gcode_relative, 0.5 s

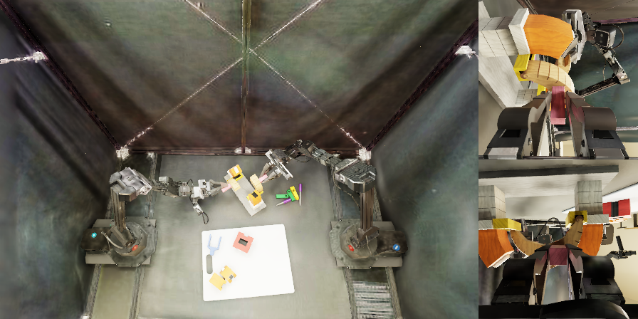R 251 -82 111, -56 75 -35, -81 -58 5, 16. L 217 78 110, 8 -100 -3, -7 -3 100, 16. Camera -210 14 1247, 44 1 -90, 1 -100 0

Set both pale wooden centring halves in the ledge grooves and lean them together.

T1 G91 G1 X0.6 Y2.1 Z2.4 A-0.5 B1.6 C-1.1 S0.0
T2 G91 G1 X0.8 Y-0.3 Z1.5 A-0.2 B-0.6 C-0.2 S0.0
